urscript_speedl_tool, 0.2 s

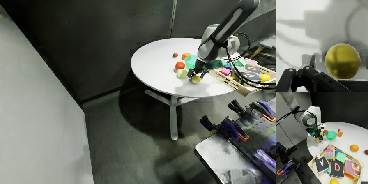R 369 529 613, 0 100 0, -96 0 -27, 88. Camera 549, -6 71 70, 100 8 0

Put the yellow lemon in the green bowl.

speedl(in_tool([-0.003, 0.002, 0.004, -0.01, 0.01, 0.01]), a=5)
rq_move(11)
